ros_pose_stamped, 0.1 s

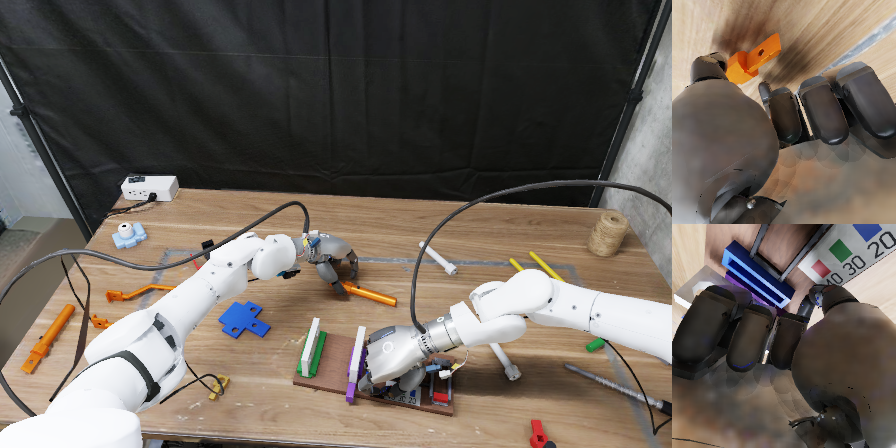R 378 -25 18, 18 6 -98, -17 -98 -9, 0, tips -63 -159 224, -63 -162 224, -31 -138 134, -12 -143 127, 7 -146 125. L 646 42 25, -8 -21 -97, 95 -32 0, 43, tips -55 145 221, -55 199 221, -18 147 127, 0 152 117, 17 159 112. Camera -65 50 836, 75 2 -66, 4 -100 1
right_pose: {position: {x: 0.3779, y: -0.0251, z: 0.0181}, orientation: {x: -0.991, y: 0.088, z: -0.088, w: 0.037}}
right_gripper: {position: 0.0000}
right_thumb: {thumb_x: -0.0627, thumb_y: -0.1587, thumb_z: 0.2239}
right_index: {index_x: -0.0631, index_y: -0.1623, index_z: 0.2238}
right_middle: {middle_x: -0.0307, middle_y: -0.1377, middle_z: 0.1345}
right_ring: {ring_x: -0.0122, ring_y: -0.1425, ring_z: 0.1270}
right_little: {little_x: 0.0069, little_y: -0.1456, little_z: 0.1249}
left_pose: {position: {x: 0.6462, y: 0.0421, z: 0.0254}, orientation: {x: 0.807, y: 0.579, z: -0.094, w: 0.065}}
left_gripper: {position: 0.0433}
left_thumb: {thumb_x: -0.0551, thumb_y: 0.1448, thumb_z: 0.2211}
left_index: {index_x: -0.0552, index_y: 0.1985, index_z: 0.2215}
left_middle: {middle_x: -0.0179, middle_y: 0.1468, middle_z: 0.1266}
left_ring: {ring_x: -0.0002, ring_y: 0.1525, ring_z: 0.1171}
left_little: {little_x: 0.0172, little_y: 0.1590, little_z: 0.1119}

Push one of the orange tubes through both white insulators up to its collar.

right_pose: {position: {x: 0.3770, y: -0.0249, z: 0.0143}, orientation: {x: -0.991, y: 0.089, z: -0.089, w: 0.037}}
right_thumb: {thumb_x: -0.0630, thumb_y: -0.1581, thumb_z: 0.2242}
right_index: {index_x: -0.0631, index_y: -0.1622, index_z: 0.2237}
left_pose: {position: {x: 0.6455, y: 0.0412, z: 0.0176}, orientation: {x: 0.807, y: 0.579, z: -0.094, w: 0.064}}
left_gripper: {position: 0.0471}
left_thumb: {thumb_x: -0.0550, thumb_y: 0.1452, thumb_z: 0.2210}
left_index: {index_x: -0.0550, index_y: 0.1980, index_z: 0.2214}
left_ring: {ring_x: -0.0003, ring_y: 0.1525, ring_z: 0.1170}
